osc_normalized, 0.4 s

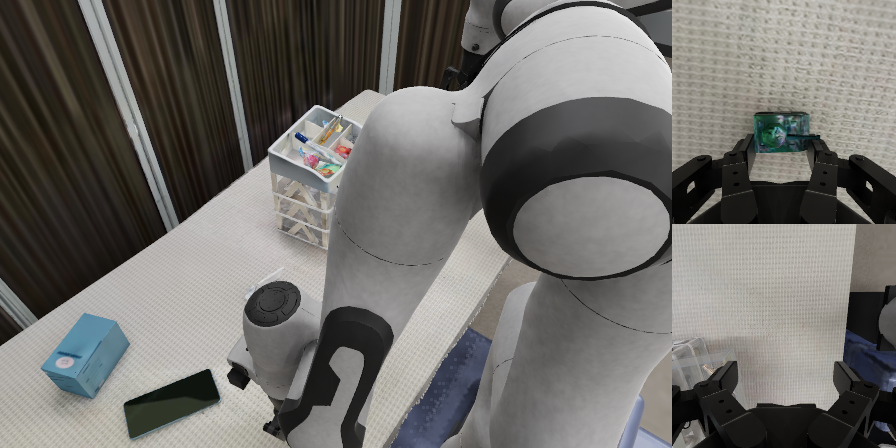R 324 -251 303, -3 1 -100, -100 0 3, 85. L 290 359 38, -3 -1 -100, 18 -98 1, 45. Camera 45 570 817, 43 -56 -71, -79 -61 0

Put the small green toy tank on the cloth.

[0.000, 0.000, 0.000, 0.000, 0.000, 0.000, -1.00, -0.006, 0.002, -0.070, 0.000, 0.001, -0.002, 0.23]
